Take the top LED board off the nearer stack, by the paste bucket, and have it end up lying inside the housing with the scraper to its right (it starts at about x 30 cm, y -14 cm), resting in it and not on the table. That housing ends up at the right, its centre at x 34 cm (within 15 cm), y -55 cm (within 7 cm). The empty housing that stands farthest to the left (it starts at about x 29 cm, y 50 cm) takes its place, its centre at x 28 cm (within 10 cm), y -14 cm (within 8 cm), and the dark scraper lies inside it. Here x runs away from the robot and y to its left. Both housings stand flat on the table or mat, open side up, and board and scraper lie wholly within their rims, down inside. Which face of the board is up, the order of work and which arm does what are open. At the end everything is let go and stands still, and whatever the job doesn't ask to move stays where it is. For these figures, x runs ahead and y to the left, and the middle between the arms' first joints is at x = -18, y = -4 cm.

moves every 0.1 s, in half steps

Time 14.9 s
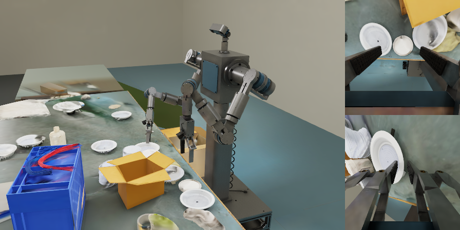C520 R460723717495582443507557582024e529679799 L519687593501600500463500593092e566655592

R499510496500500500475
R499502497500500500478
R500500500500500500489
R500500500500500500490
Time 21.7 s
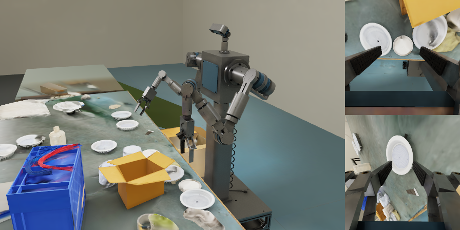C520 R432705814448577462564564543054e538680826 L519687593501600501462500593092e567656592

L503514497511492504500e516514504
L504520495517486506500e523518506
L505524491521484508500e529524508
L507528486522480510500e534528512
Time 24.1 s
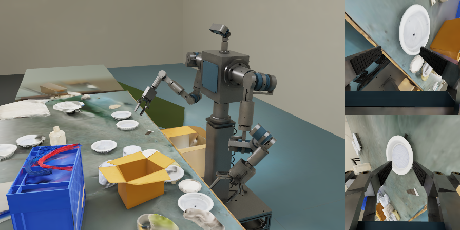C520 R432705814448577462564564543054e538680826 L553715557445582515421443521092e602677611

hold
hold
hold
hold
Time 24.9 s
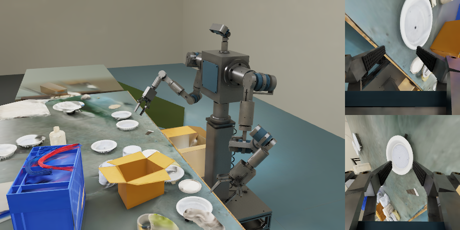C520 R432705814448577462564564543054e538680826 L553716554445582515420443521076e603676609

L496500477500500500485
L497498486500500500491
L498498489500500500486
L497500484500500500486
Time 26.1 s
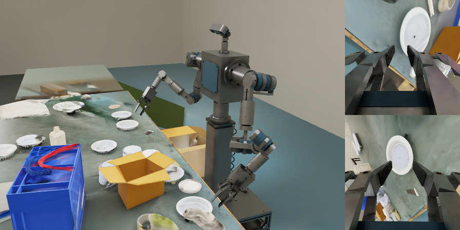C520 R432705814448577462564564543054e538680826 L550717547445582515421443521033e602674603

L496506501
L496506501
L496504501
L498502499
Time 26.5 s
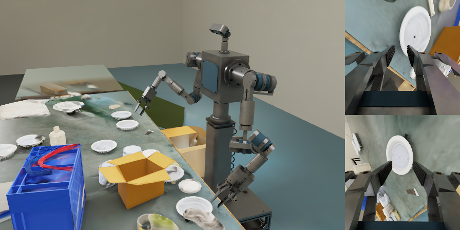C520 R432705814448577462564564543054e538680826 L549718547445582515421443521033e602674603

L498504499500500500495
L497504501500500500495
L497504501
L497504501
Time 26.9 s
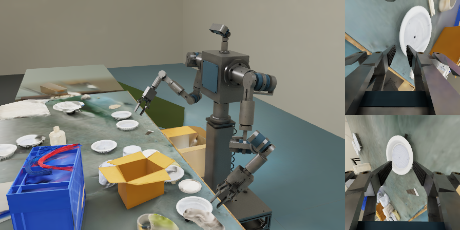C520 R432705814448577462564564543054e538680826 L549718547445582515421443521029e602674604

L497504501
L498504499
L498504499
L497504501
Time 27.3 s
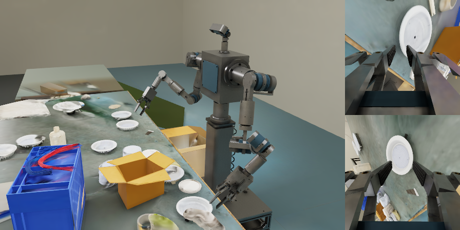C520 R432705814448577462564564543054e538680826 L548719547445582515421443521029e602674604

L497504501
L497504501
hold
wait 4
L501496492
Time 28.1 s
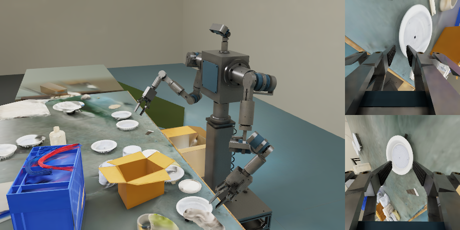C520 R432705814448577462564564543054e538680826 L548720547445582515421443521029e602674604

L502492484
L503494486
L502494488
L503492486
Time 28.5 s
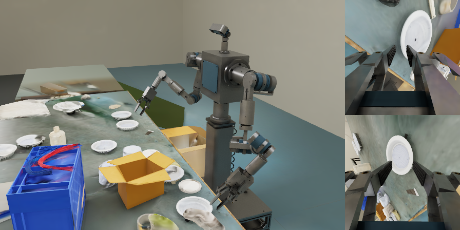C520 R432705814448577462564564543054e538680826 L549719544445582515420443521029e602673602

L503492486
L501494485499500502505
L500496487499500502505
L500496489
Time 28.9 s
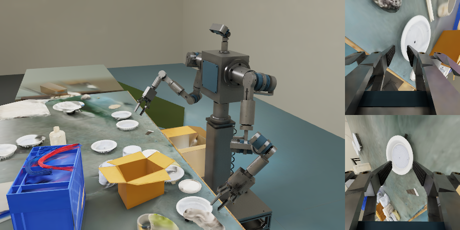C520 R432705814448577462564564543054e538680826 L549718542445582515421443521032e602672599

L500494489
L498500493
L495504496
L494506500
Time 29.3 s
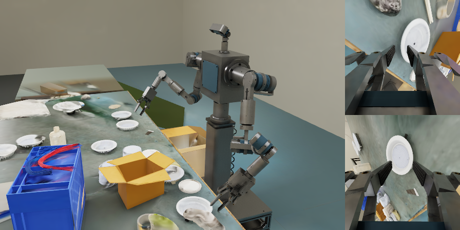C520 R432705814448577462564564543054e538680826 L548718540445582515421443521032e602671598

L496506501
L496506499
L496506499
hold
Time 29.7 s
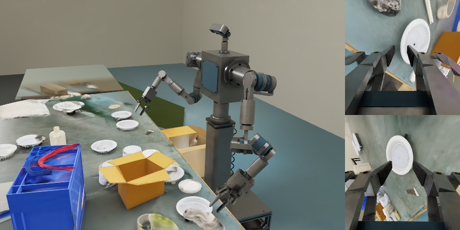C520 R432705814448577462564564543054e538680826 L548719540444582515421442521032e602671598

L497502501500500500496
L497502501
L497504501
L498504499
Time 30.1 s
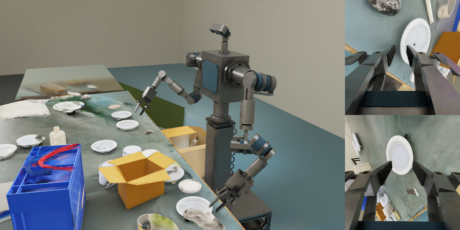C520 R432705814448577462564564543054e538680826 L547719540444582515421442521029e602672599

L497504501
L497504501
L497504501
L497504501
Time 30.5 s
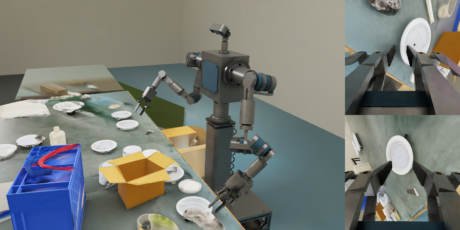C520 R432705814448577462564564543054e538680826 L546720540444582515421442521029e602672599

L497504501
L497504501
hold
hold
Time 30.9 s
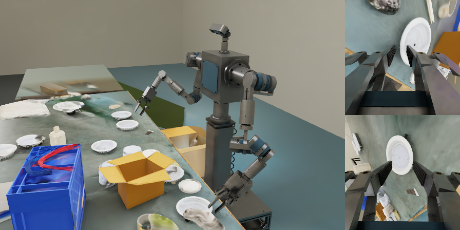C520 R432705814448577462564564543054e538680826 L546720541444582515421442521029e602672599

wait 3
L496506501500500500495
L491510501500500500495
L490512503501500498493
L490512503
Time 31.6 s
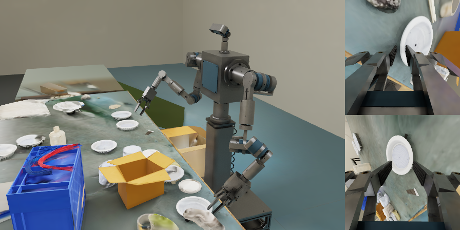C520 R432705814448577462564564543054e538680826 L545723541445582515421443521022e601672600

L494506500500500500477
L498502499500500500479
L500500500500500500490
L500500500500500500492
